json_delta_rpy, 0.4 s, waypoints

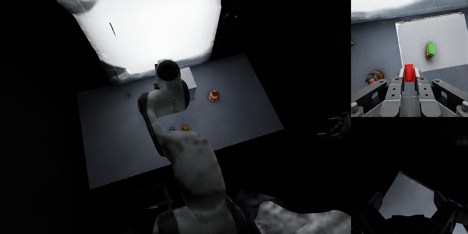R 338 -556 261, 14 9 -99, -53 85 0, 85. L 759 83 253, 33 -5 -94, -15 -99 0, 15. Camera 356 166 1009, 30 -9 -95, -29 -96 0

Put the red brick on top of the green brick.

{"right": {"position": {"x": -0.1, "y": 0.1, "z": -0.2}, "rotation": {"roll": 0.0, "pitch": 0.0, "yaw": 0.1}}, "left": {"position": {"x": 23.9, "y": -47.3, "z": 4.6}, "rotation": {"roll": -0.1, "pitch": -0.6, "yaw": -5.6}, "grip": 0.01}}
